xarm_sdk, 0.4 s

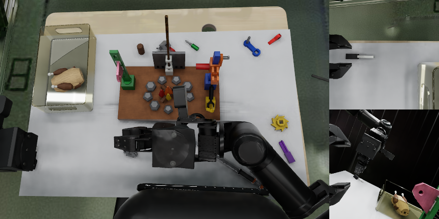R 269 159 138, 4 100 -6, 45 -7 -89, 68. L 218 436 52, -4 0 -100, 1 -100 0, 28. Camera 137 8 821, 29 6 -96, 1 -100 -6
right.set_servo_cartesian([269.0, 158.5, 138.4, -93.9, -26.5, -0.3])
right.set_gripper_position(551)
left.set_servo_cartesian([218.0, 436.5, 51.7, 180.0, 2.2, 0.7])
left.set_gripper_position(228)

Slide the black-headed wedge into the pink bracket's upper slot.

right.set_servo_cartesian([268.9, 158.5, 138.5, -93.8, -26.6, -0.3])
right.set_gripper_position(554)
left.set_servo_cartesian([217.0, 434.3, 37.7, 180.1, 1.9, 0.1])
left.set_gripper_position(238)
